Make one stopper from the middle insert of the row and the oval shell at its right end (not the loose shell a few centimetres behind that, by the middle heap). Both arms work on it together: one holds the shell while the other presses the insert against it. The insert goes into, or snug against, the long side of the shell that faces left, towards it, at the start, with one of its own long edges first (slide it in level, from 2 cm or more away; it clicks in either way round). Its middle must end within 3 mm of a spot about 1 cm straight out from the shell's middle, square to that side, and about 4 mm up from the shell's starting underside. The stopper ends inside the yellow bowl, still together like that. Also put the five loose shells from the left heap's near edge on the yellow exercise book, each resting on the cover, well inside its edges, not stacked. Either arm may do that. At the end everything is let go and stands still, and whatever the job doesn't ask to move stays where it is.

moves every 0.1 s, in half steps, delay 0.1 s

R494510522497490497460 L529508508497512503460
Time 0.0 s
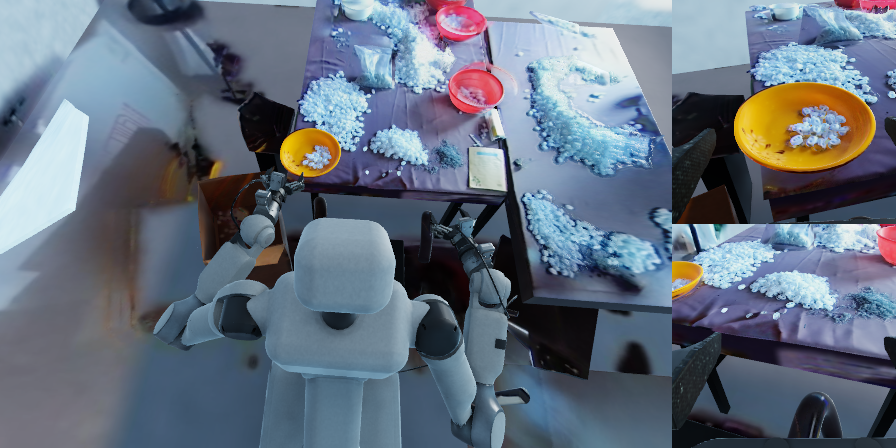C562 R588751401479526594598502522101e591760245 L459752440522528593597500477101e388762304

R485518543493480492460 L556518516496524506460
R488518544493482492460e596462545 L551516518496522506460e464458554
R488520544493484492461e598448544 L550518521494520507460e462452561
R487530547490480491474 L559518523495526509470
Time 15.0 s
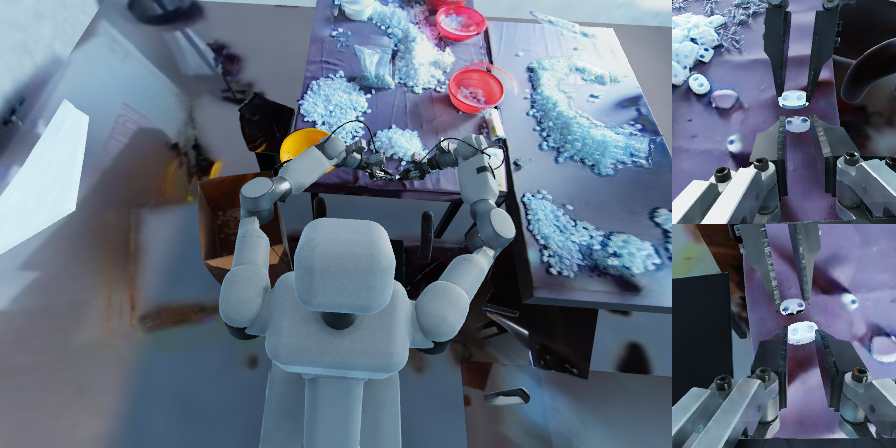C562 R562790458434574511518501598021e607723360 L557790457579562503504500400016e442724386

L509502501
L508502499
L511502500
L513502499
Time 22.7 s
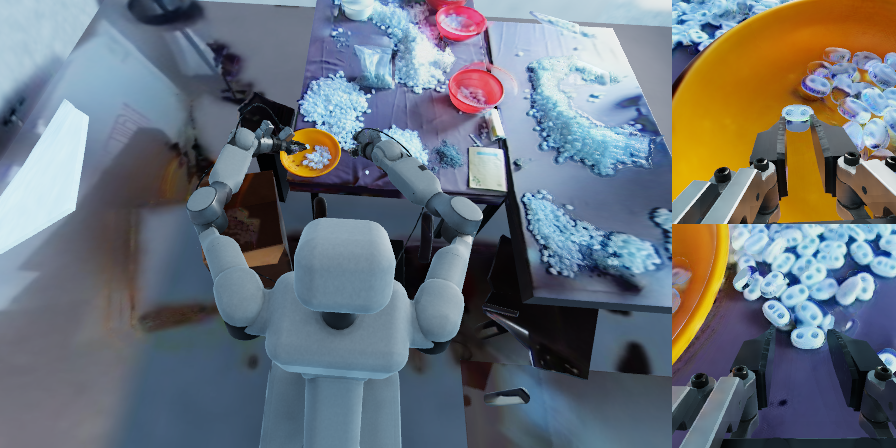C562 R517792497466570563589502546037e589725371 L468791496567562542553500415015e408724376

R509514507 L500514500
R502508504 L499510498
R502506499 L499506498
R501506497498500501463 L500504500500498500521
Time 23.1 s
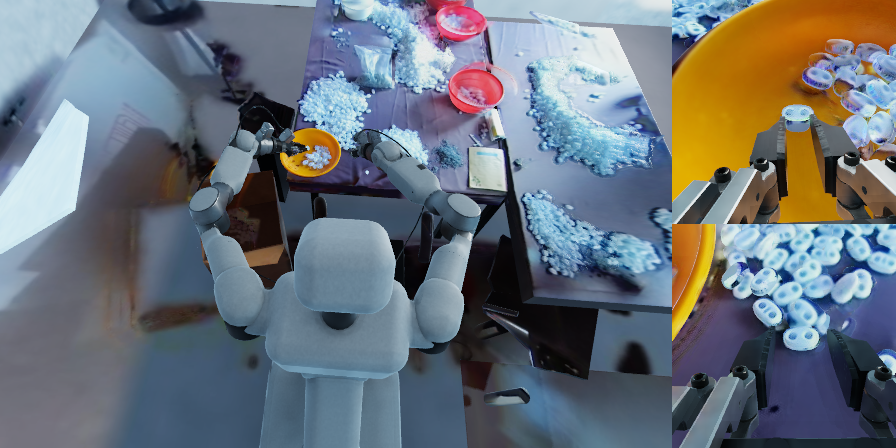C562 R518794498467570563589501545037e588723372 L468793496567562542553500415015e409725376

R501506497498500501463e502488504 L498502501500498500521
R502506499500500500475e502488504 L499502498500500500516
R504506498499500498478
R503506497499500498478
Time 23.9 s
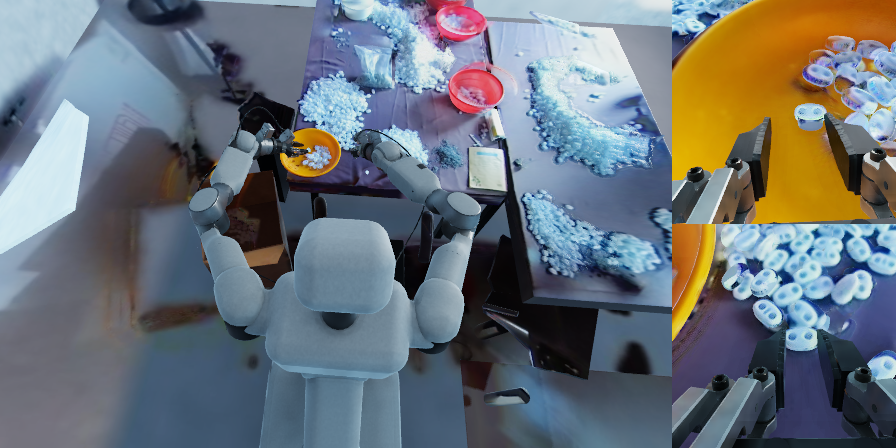C562 R518794498467570563589501546023e589721372 L468793495566562542554500416035e407724375

R516428498 L461424479
R528394499 L473398481
R519418505e528454495 L494428492
R500462506e507474501 L504470498
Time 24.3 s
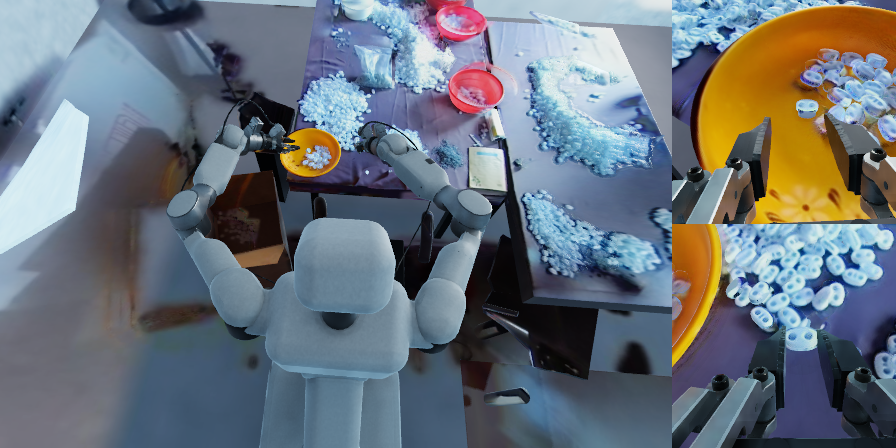C562 R522783496467571563589502545023e594716371 L460780491566562543554500416035e397720370

R496496500 L507500497
R499494503 L504500498
R497490503
R497490503
R499492503
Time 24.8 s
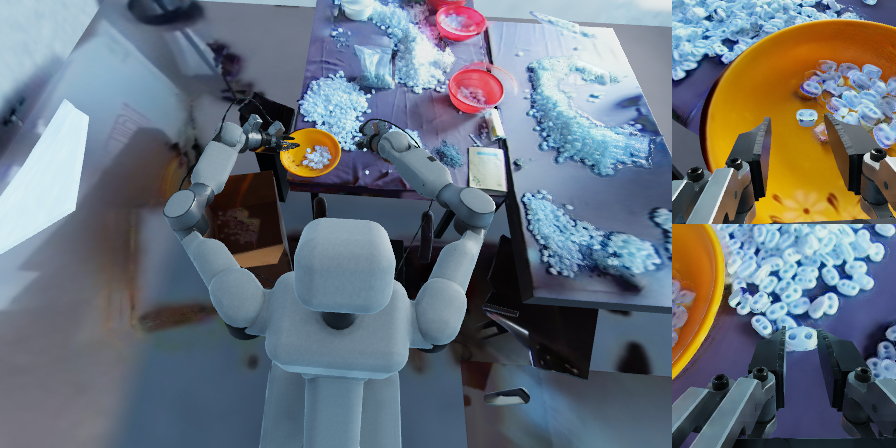C562 R522781496467570563589501545023e595713371 L461778491566562543554500416035e396719369

R499494503
hold
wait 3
R558502515497512499490e512498493
R712508543496542500490e547492472
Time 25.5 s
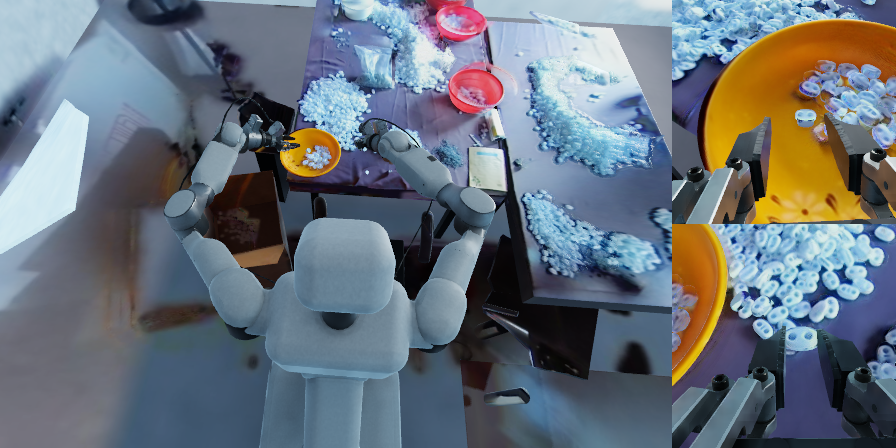C562 R522780497467570563589501545023e596713370 L461778491566562542554500416035e396719369

R905508550495578498490e589486444
R810506528498558496490e566490456
R842502485497564497490e569490446
R909500432494582502490e577488429
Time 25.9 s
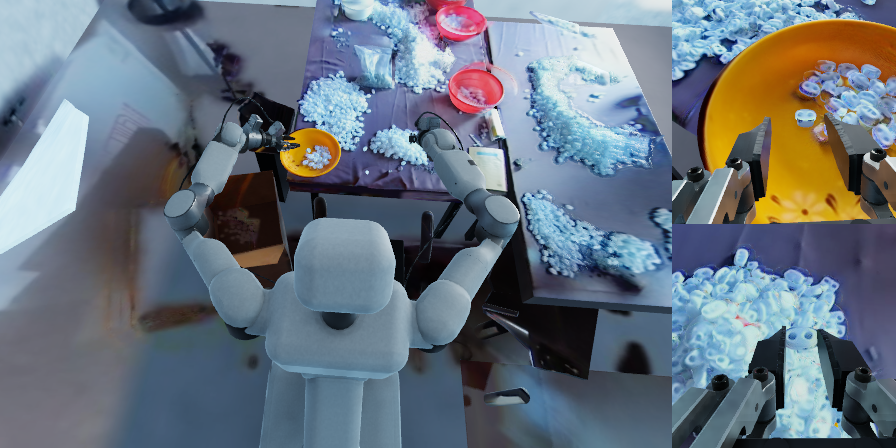C562 R583781503496572569600502505023e609711361 L461778491566562542554500416035e396719369

R840496438497564497490e564490441
R771492417497550499490e550490447
R660496437499534503490e529494466
R632494448499526498490e522496474
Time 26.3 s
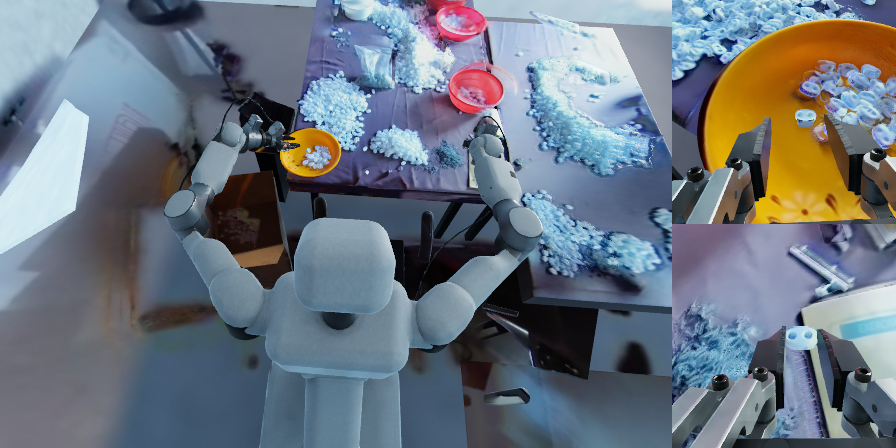C562 R645781490523574563593502463023e619709352 L461778491566562542554500416035e396719369

R539500484500508500490
R481502508
R491502504
hold
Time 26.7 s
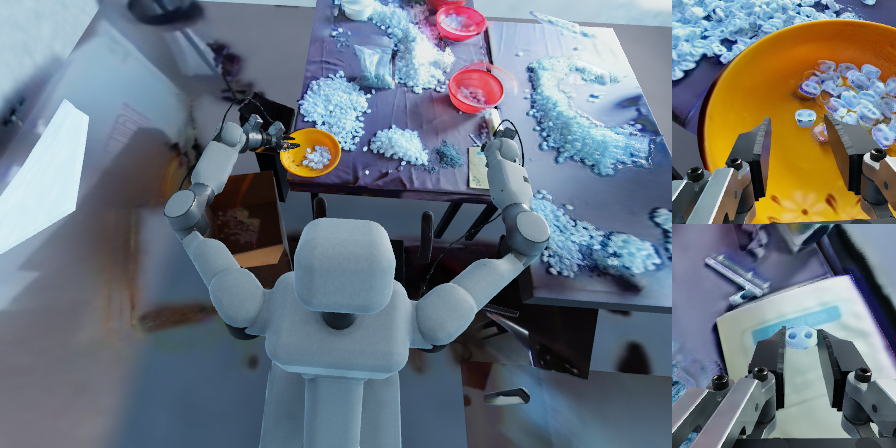C562 R657780485529574561590501456023e621709349 L461778491566562542554500416035e396719369

hold
R498530501
R498560501
R498566494
R502544495
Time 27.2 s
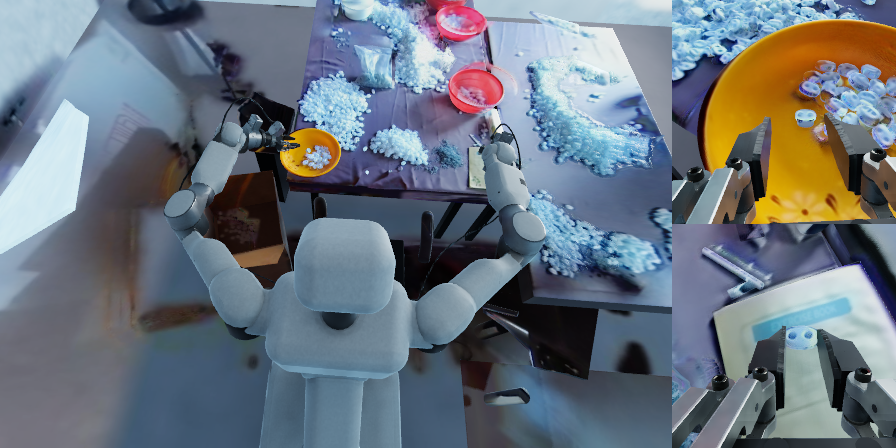C562 R656787486528573562590502456023e620711350 L461778491566562542554500416035e396719369

R504524498
R502512499499500498514
R499508498497498499508e499490503
R499502498500500500505e499490503
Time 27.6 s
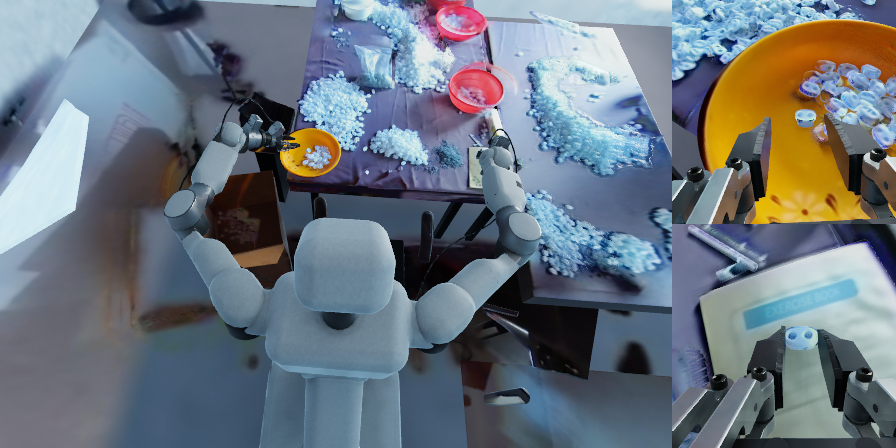C562 R656791485528574561590502456027e619713350 L461778491566562542554500416035e396719369

hold
hold
R504500498
R504472498
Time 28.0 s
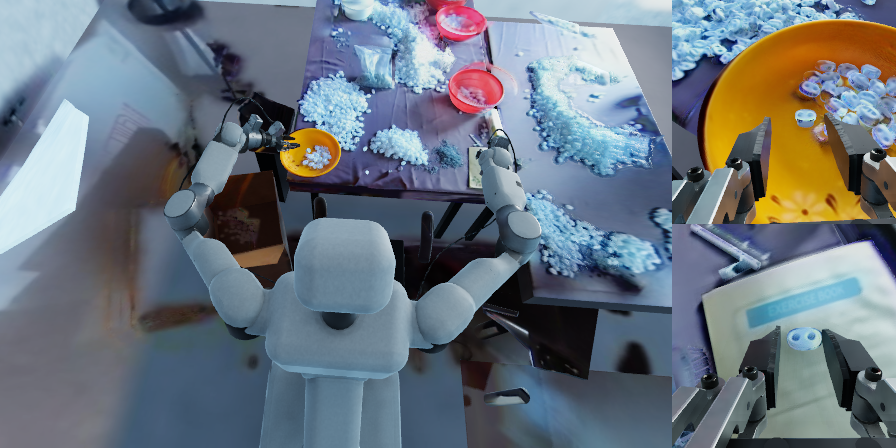C562 R656791485528574561590502456030e620711351 L461778491566562542554500416035e396719369

R502442499
R500422504
R495422504
R494454502
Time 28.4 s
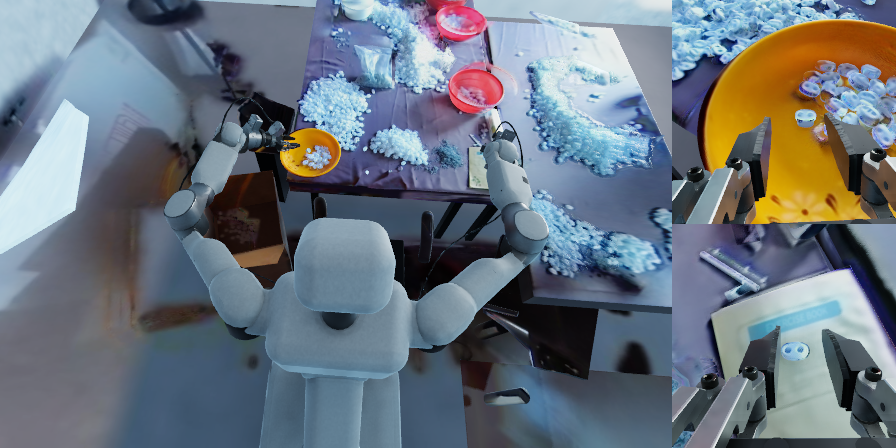C562 R657780485529574561590501456030e621708349 L461778491566562542554500416035e396719369

R495482504e501482502
R496502500e497488503
hold
R495500504
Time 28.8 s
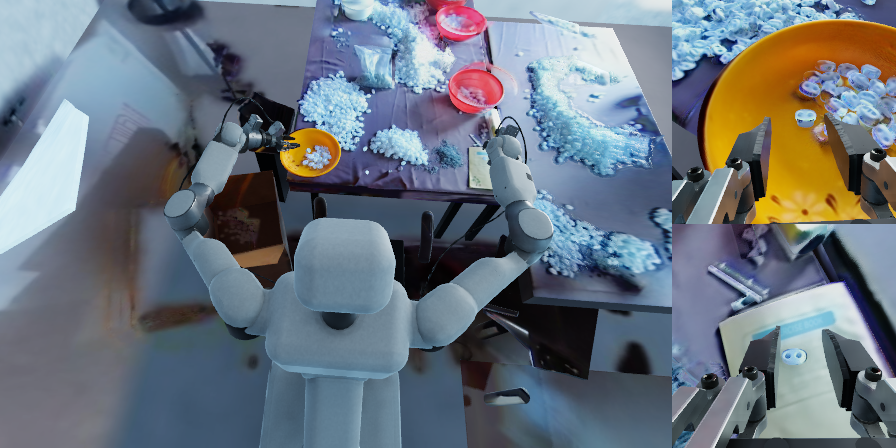C562 R657777485529574561590501455030e622705349 L461778491566562542554500416035e396719369

R495500504
R496500502
hold
hold
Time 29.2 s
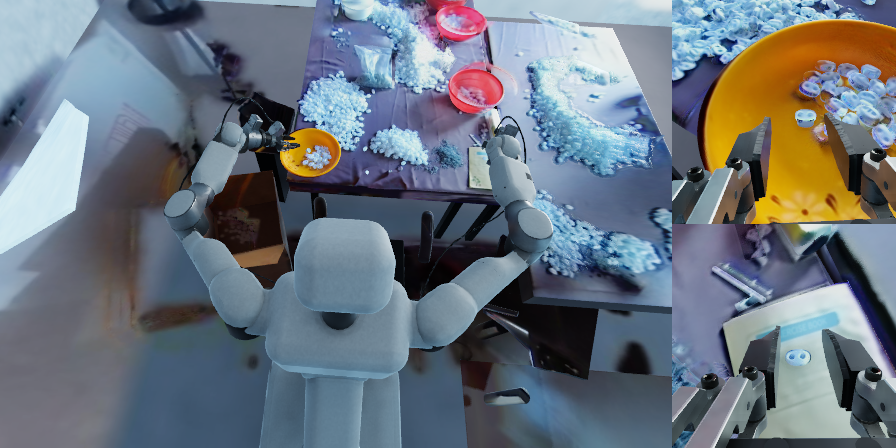C562 R656776485529574561590502456030e622704349 L461778491566562542554500416035e396719369

hold
R470500517500496500500e492498512
R389500556504490498500e470496538
R276502596508482499500e437492569
R170510607509474501500e408488592
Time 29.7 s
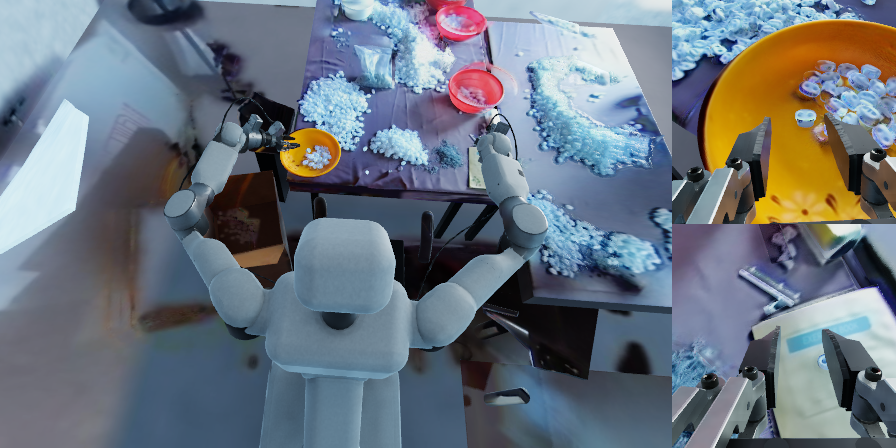C562 R643776492527572564591502458030e618704353 L461778491566562542554500416035e396719369

R280510558504482500500e437492558
R269514532502482499500e426488556
R226520511503490497500e396480569
R249520506500482500500e412486555
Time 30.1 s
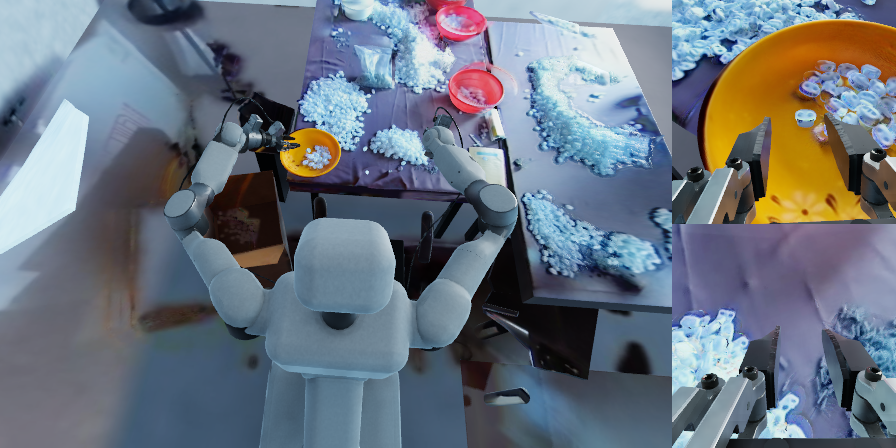C562 R592778505521569569594504467030e603702367 L461778491566562542554500416035e396719369

R271526475497482499500e416486543
R319530453498496494500e408482540
R262536438496484495500e391482540
R351526449496490495500e429488523
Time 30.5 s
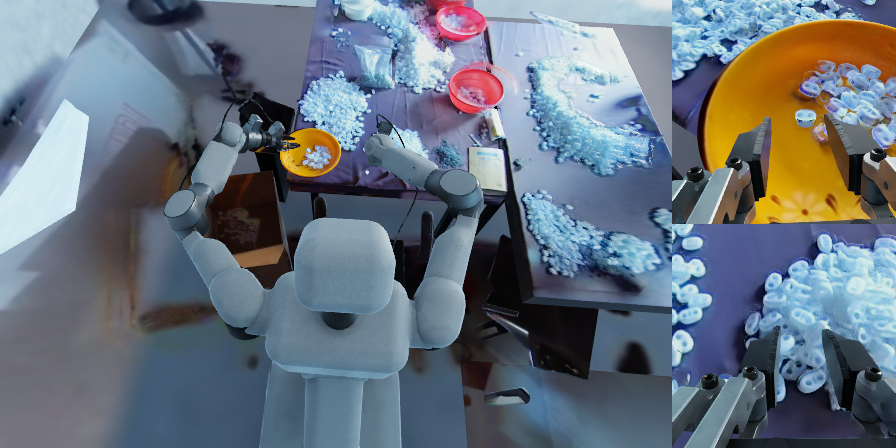C562 R541784499514570570597504477030e584698377 L461778491566562542554500416035e396719369

R471512482e477496507
hold
R504498500
hold
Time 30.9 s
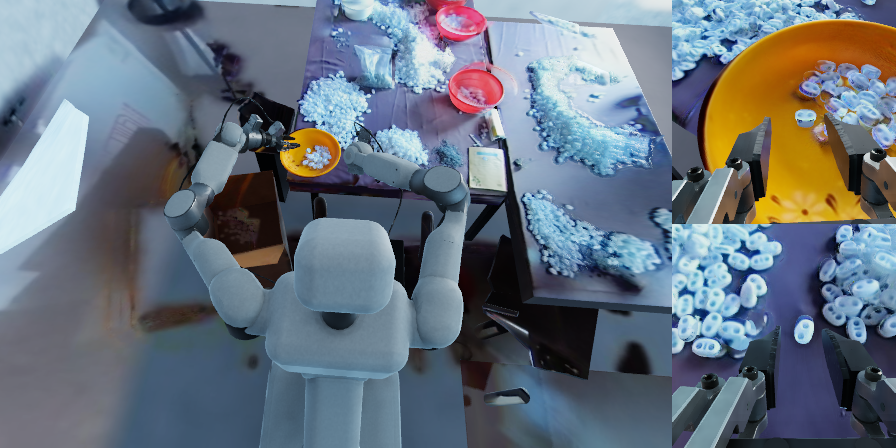C562 R530786495513570570598502480030e576697380 L461778491566562542554500416035e396719369

hold
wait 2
R506522510
R513544521
R511546517
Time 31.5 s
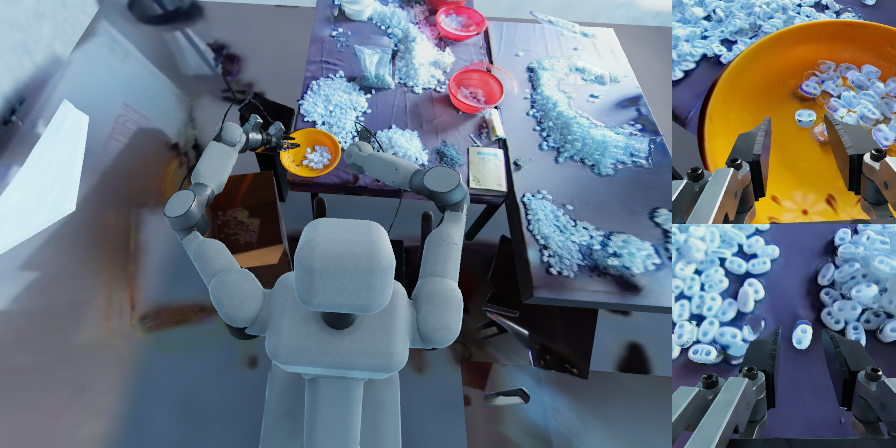C562 R531788497514570570598502479030e575698380 L461778491566562542554500416035e396719369

R506532508
R499518507
R497516503e500524500
R497512499e504524498
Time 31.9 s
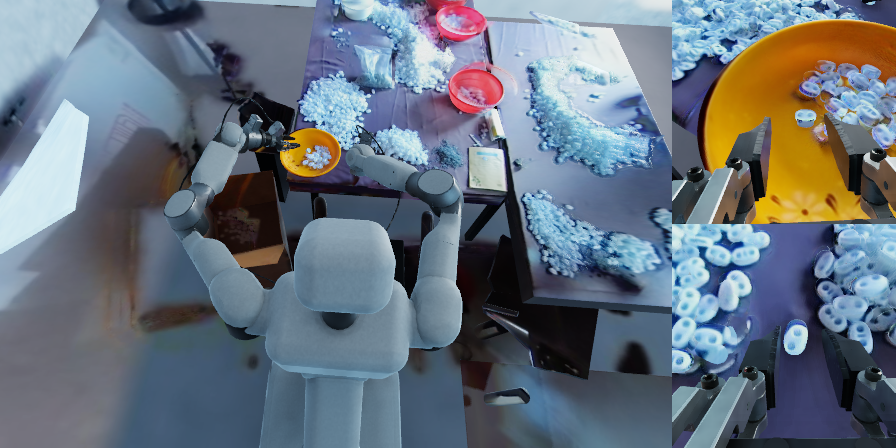C562 R532794499514570570598501479030e573702380 L461778491566562542554500416035e396719369

R497510497
R499508498498500501470
R499508498497500499470
R498506496500498500481
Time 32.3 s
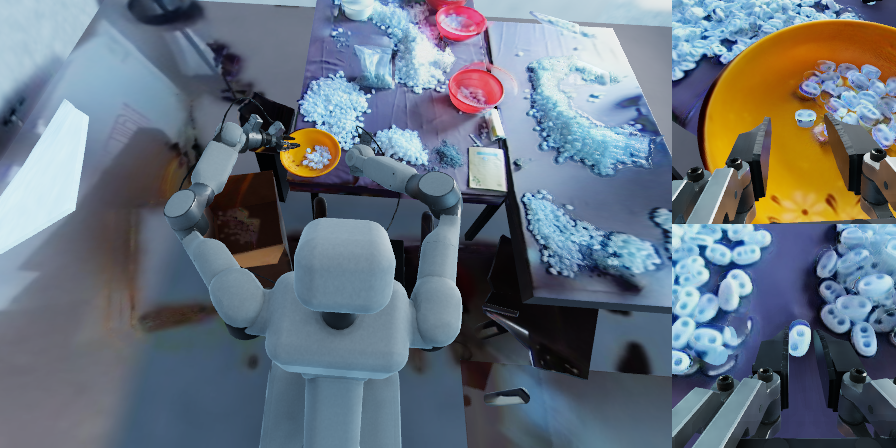C562 R533794499514570570598502479017e573705380 L461778491566562542554500416035e396719369

R497506497500498500486
R497506497498500501486
R499504498498500501486
R499486498
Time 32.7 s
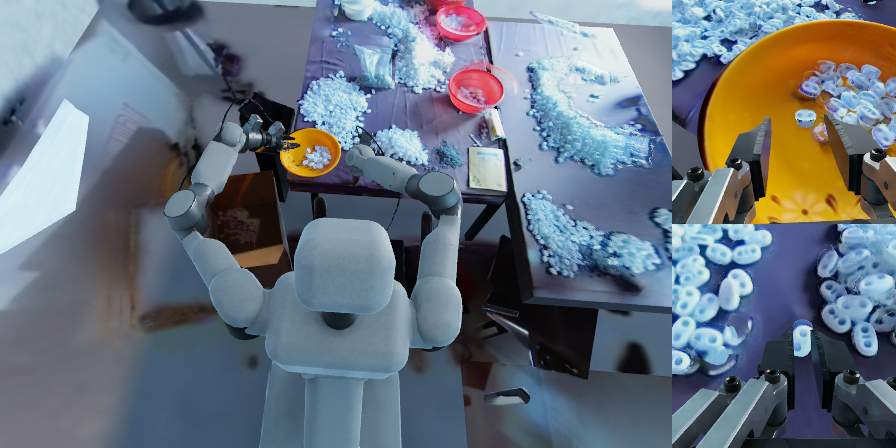C562 R532794499514570570598502479014e574704380 L461778491566562542554500416035e396719369

R499468498
R513430495
R529394497
R523420504
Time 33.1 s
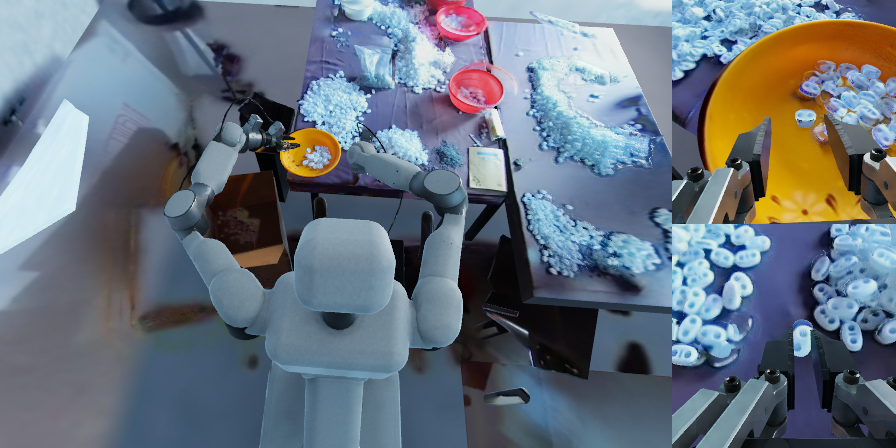C562 R534787497514571569598501479014e576701379 L461778491566562542554500416035e396719369

R502464506e513494495
R493496499e502508499
hold
R504492505
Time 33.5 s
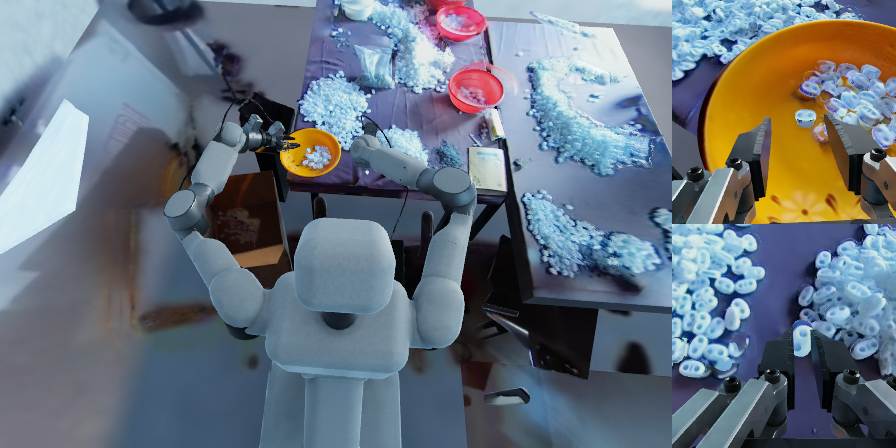C562 R535781497513571569598502480014e580697378 L461778491566562542554500416035e396719369

R504492505
R503492503
R503494503
R501496502
hold
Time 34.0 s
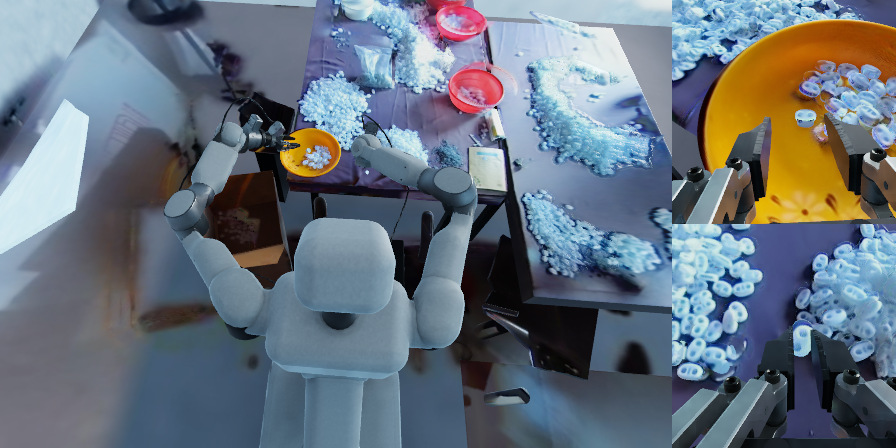C562 R536780498513571570598502479014e581697378 L461778491566562542554500416035e396719369

hold
R519498505e507500497
R574496517502504499490e532500489
R653496526504508498490e567500473
R729498525504514498490e595498457
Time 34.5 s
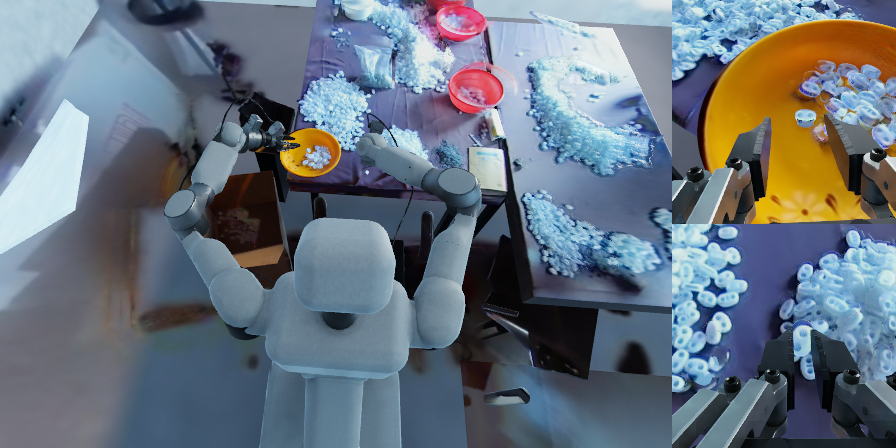C562 R545779500514570570598502479014e586697376 L461778491566562542554500416035e396719369

R780502508504516498490e611498439
R806504482501518497490e618500424
R818510447499518498490e615500412
R805514420498518501490e605500403
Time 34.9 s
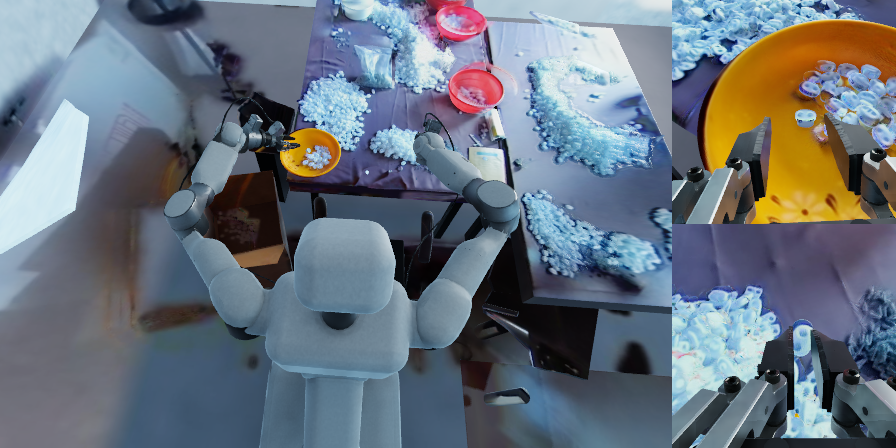C562 R602779500522568570595502469014e607697363 L461778491566562542554500416035e396719369

R777518399496518500490e590502403
R729516395496516500490e570502413
R666516408496512502490e549502430
R594510440496506502490e527502456
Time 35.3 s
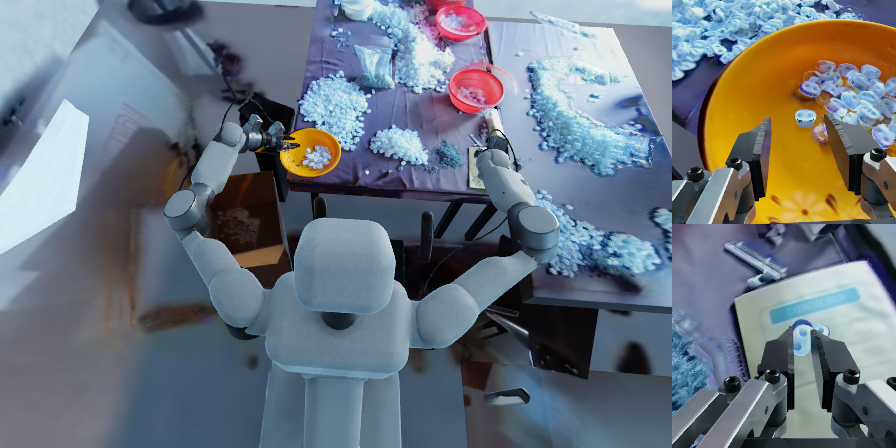C562 R655782480530569566591501458014e625697345 L461778491566562542554500416035e396719369

R534504477e510500483
hold
R494502502
R496502500
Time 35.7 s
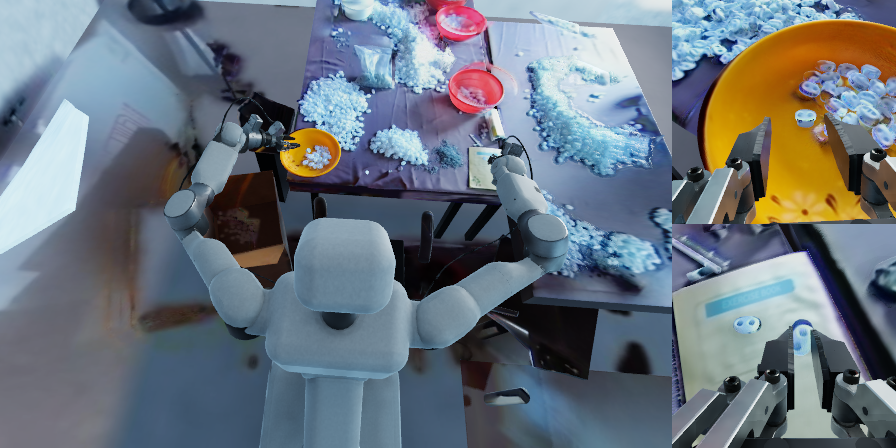C562 R663783475531570564590501456014e628698341 L461778491566562542554500416035e396719369

R496502500
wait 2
R498524501
R498548501
R501546497
R505530496
R506510498500502500517
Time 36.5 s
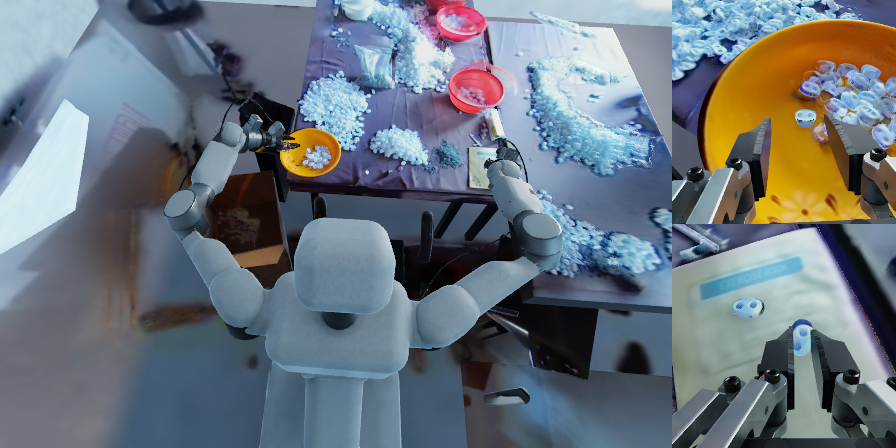C562 R662790475530570564590501457014e627700342 L461778491566562542554500416035e396719369

R504504498500500500517
R504502498500500500514
R504502498500502500505
R504502498
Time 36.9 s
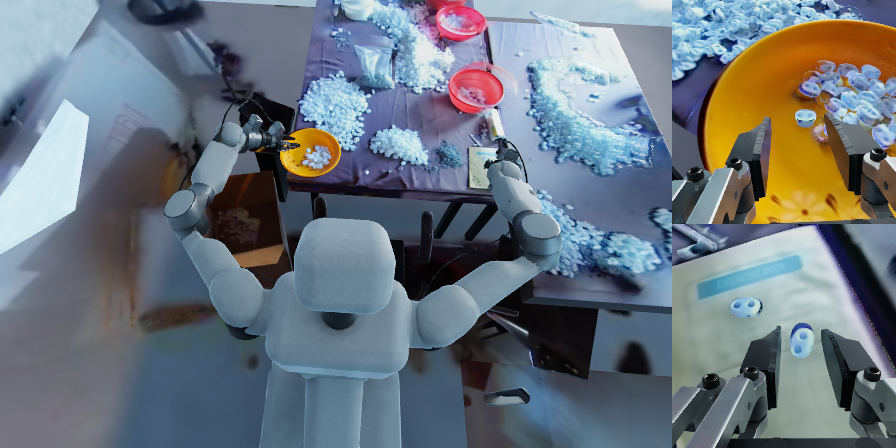C562 R662790475530570564590501457030e627701343 L461778491566562542554500416035e396719369

hold
hold
R502470499
R502442499
R501420502
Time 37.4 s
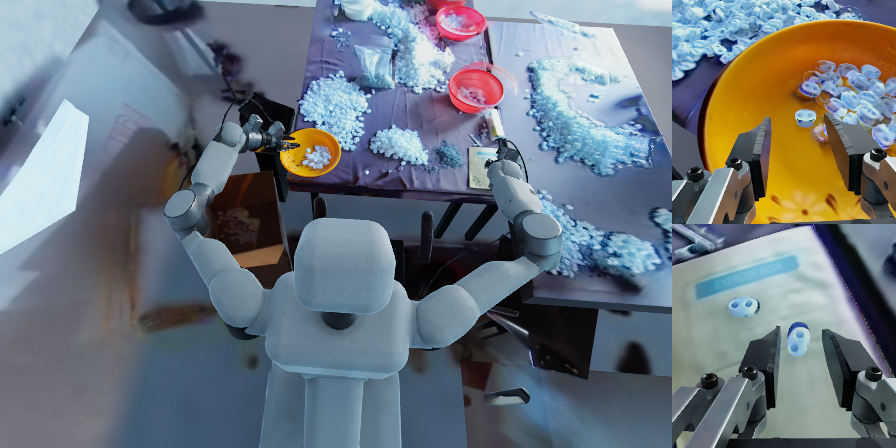C562 R663788475531571564590501456030e627699342 L461778491566562542554500416035e396719369

R499420503
R497452503
R497482503
hold
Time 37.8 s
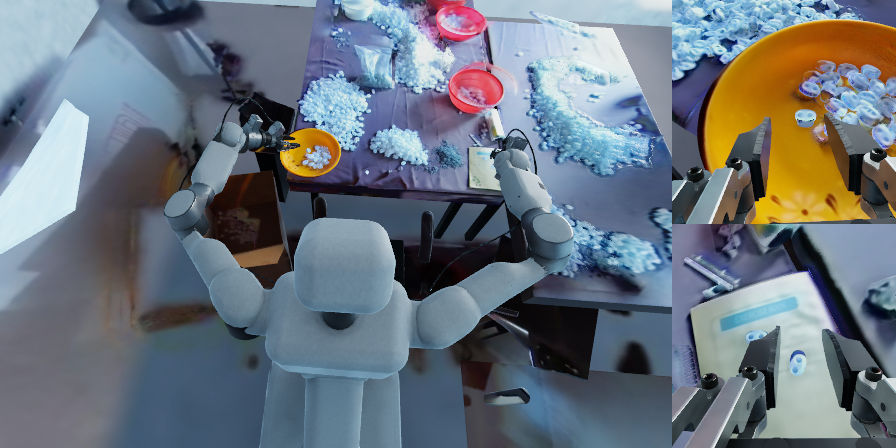C562 R663776475530570564590502456030e628695339 L461778491566562542554500416035e396719369

hold
hold
hold
hold
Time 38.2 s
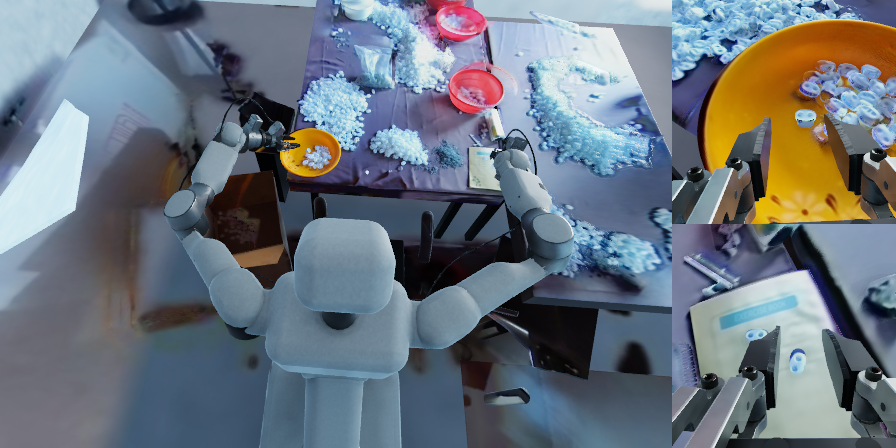C562 R663776475530570564590501456030e628695340 L461778491566562542554500416035e396719369

hold
R489498509502496499500e499500503
R455496538504486498500e490502517
R406492576508472499500e475504540
R349492605512460497500e462506559
R307494614512450497500e449510571
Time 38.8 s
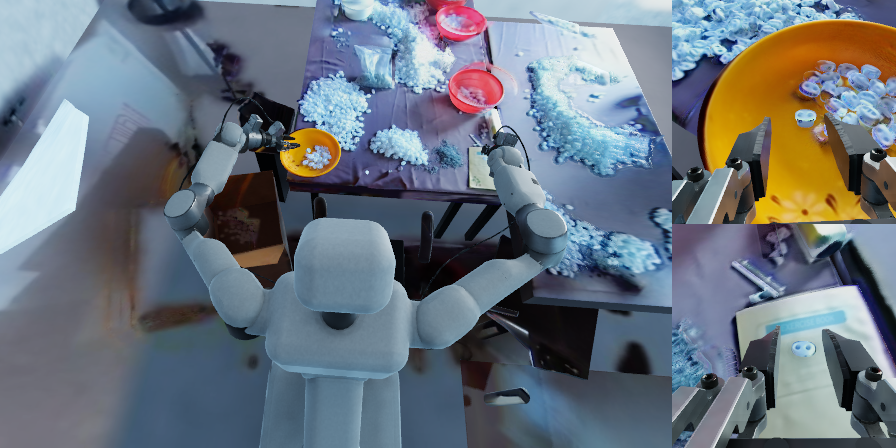C562 R649775485522567571595502469030e625696345 L461778491566562542554500416035e396719369

R266504609510440498500e437516578
R234508594510434498500e427520580
R210516567508430499500e419524577
R201526534504428500500e413528572
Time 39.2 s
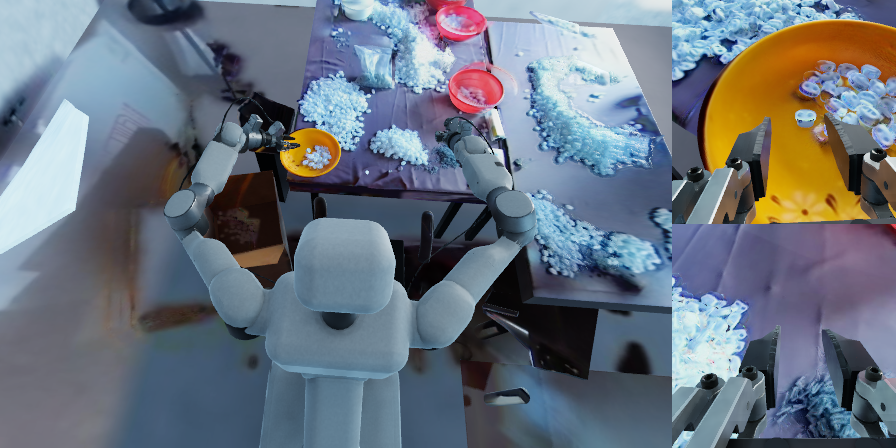C562 R598775506488561578599500515030e612699360 L461778491566562542554500416035e396719369

R208532501503430501500e412528564
R232536474501436502500e414528553
R265536454498442501500e421526543
R308532447498450501500e431524533
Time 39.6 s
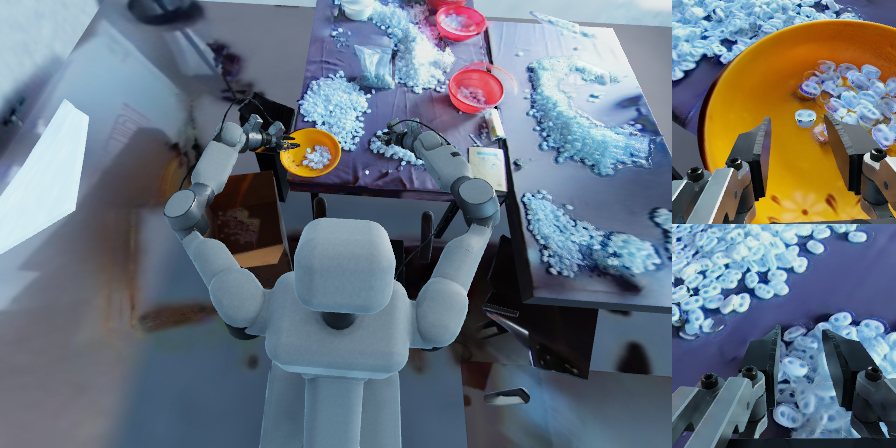C562 R538782504451560563579500561030e595704372 L461778491566562542554500416035e396719369

R363522455498464501500e446518522
R423514471498480501500e469512513
R473502492500492500500e487506505
R494498502
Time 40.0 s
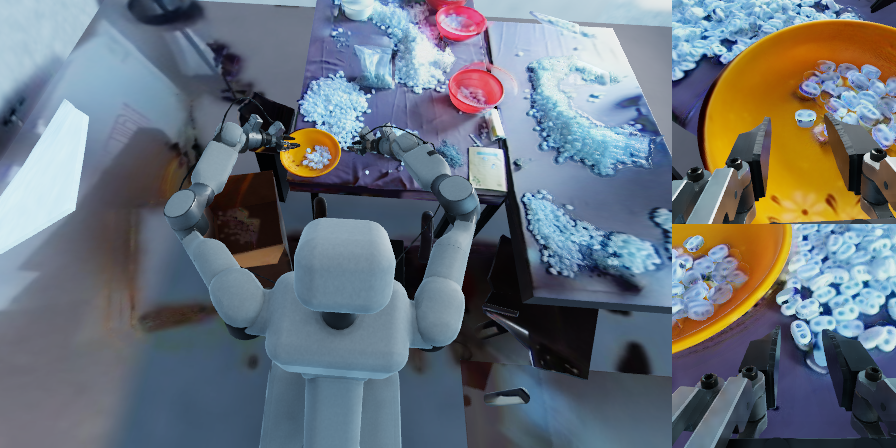C562 R513786496438561549563501578030e585707376 L461778491566562542554500416035e396719369

R496498502
R495500498
R495500498
R495500498
R495500498
R496500500
hold
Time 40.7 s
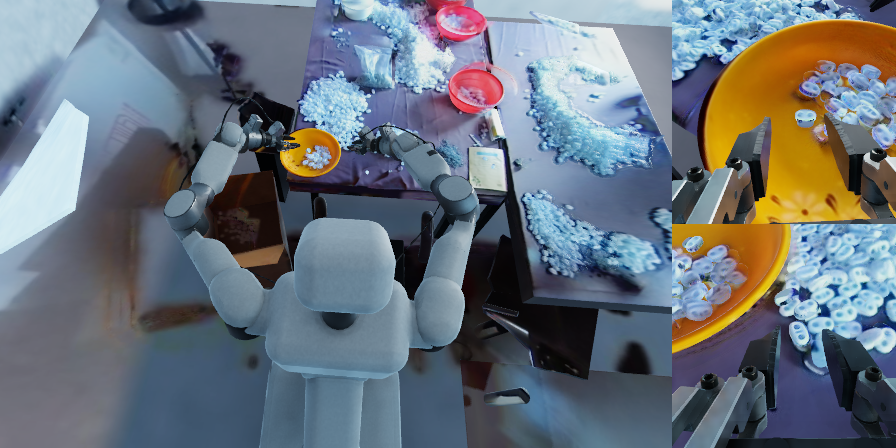C562 R513786496438561549563501578030e585707376 L461778491566562542554500416035e396719369

hold
hold
hold
R493520509
R483544518
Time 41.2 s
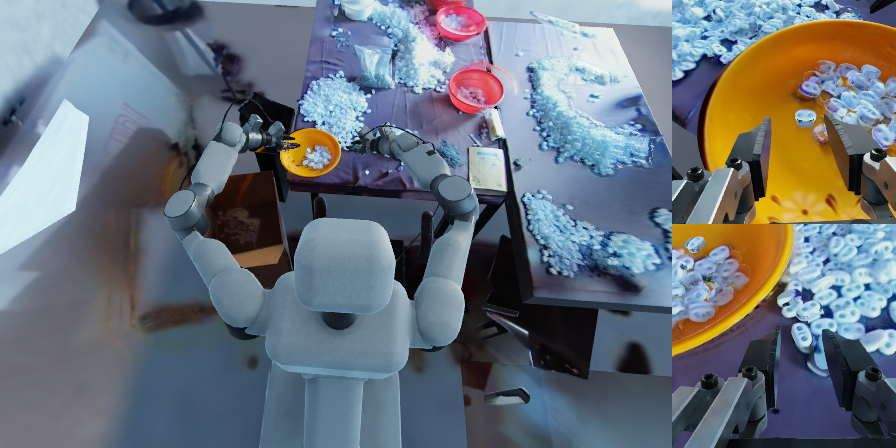C562 R513786497438561549563501578030e584708377 L461778491566562542554500416035e396719369

R485544515
R494530511
R505516513
R502514506
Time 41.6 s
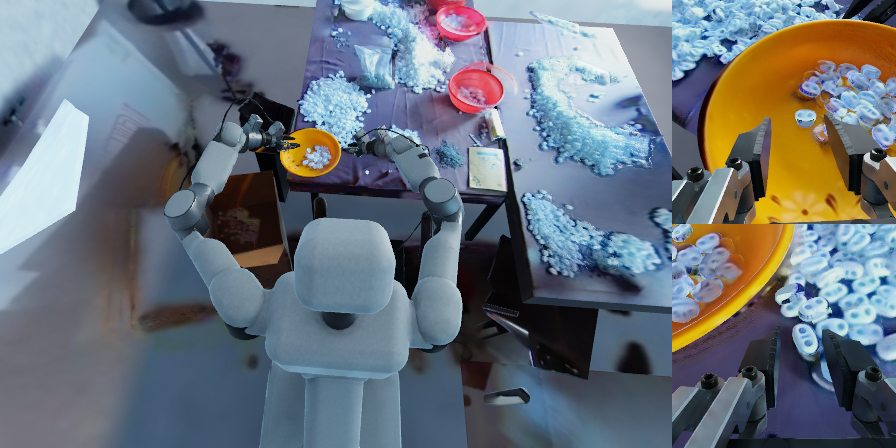C562 R510793499438561549563501578030e577714378 L461778491566562542554500416035e396719369

R499510503
R500506500
R499506498500500500469
R501506497498500501469
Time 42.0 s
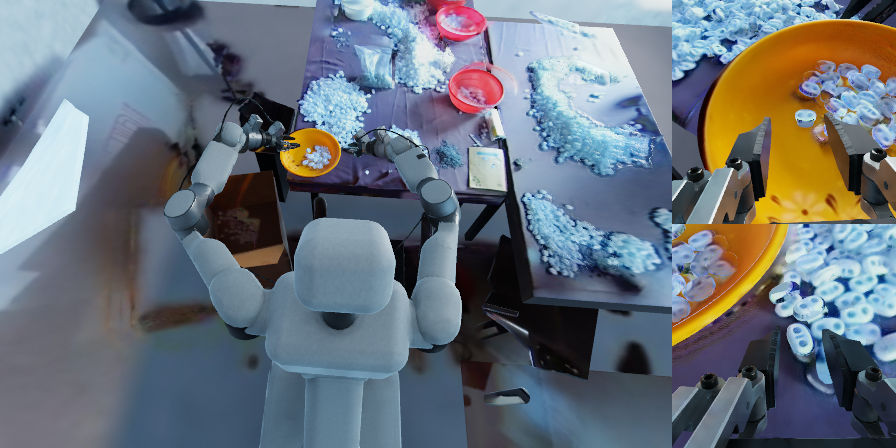C562 R510794500438561549563501578025e575715379 L461778491566562542554500416035e396719369

R502506499498500501480
R502506499499500498484
R501506497499500498484
R501506497500500500484
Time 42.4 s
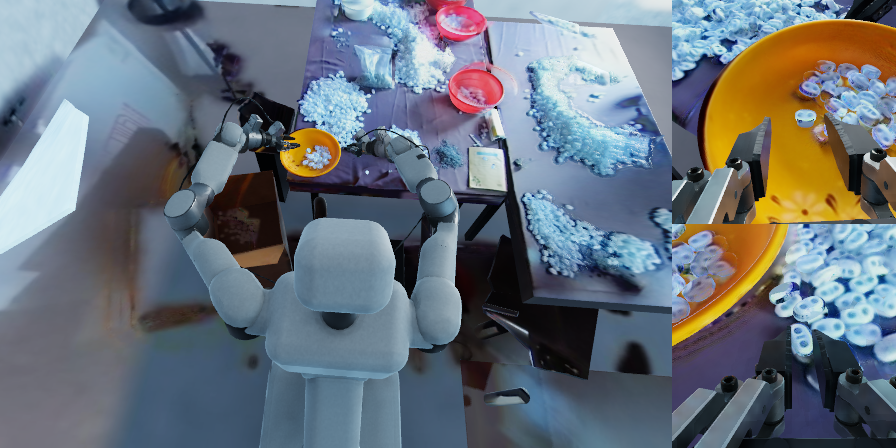C562 R510794500438560549563501578016e575715379 L461778491566562542554500416035e396719369

R501486497
R501468497
R514430497
R527394498
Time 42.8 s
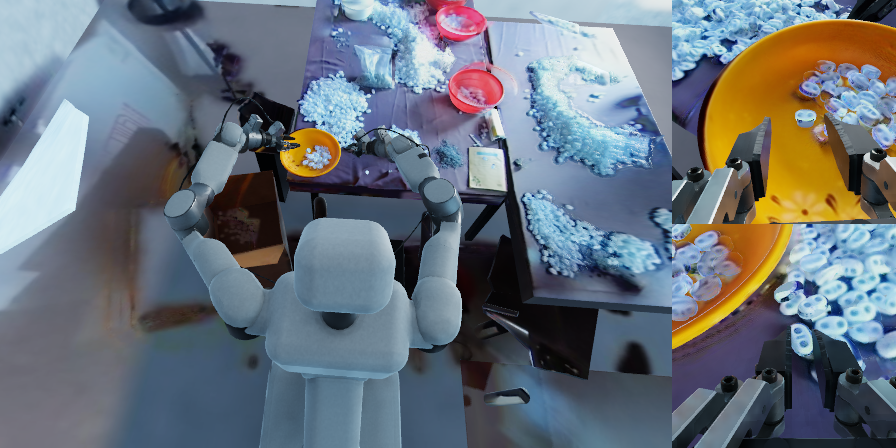C562 R510792498438562548562502578016e577713378 L461778491566562542554500416035e396719369

R520422502
R499464503
R488496496
R494494502
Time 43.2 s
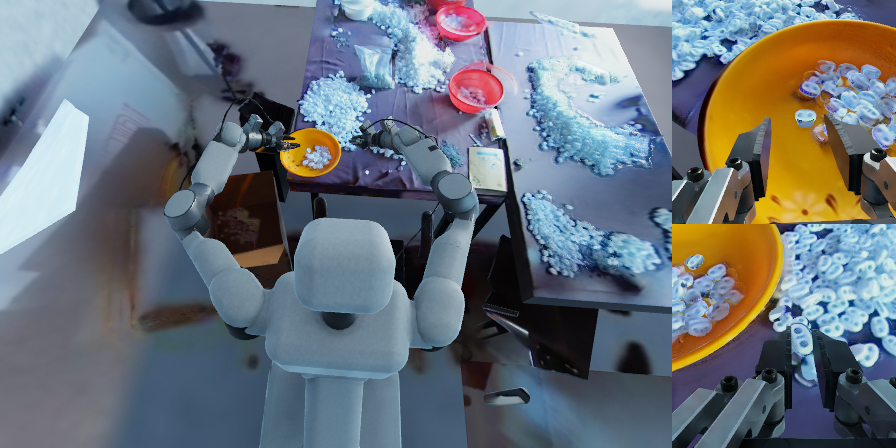C562 R514781498438561549563501578016e584705377 L461778491566562542554500416035e396719369

R498492505
R497492503
R499494503
R499494503
R499494503
R499496503
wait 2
